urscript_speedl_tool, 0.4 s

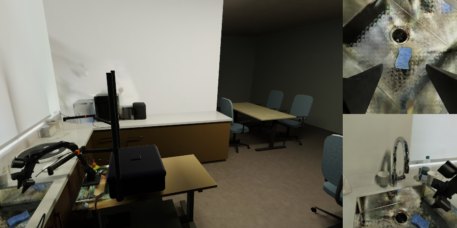R -1049 830 1066, -26 88 -40, -83 1 56, 78. Camera 884, 0 26 97, 100 0 0

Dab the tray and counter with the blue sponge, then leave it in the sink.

halt
